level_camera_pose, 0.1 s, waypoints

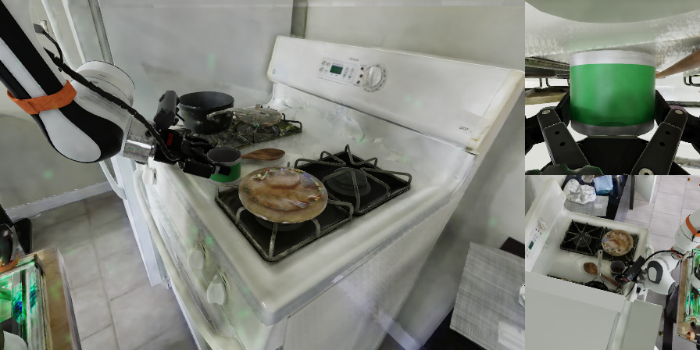R -73 312 546, 89 38 23, -25 -1 97, 82. Camera 354, 2 53 84, 100 -4 0
R482578386589538523475499597082

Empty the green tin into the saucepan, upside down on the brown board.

R474562382590537523475500597043
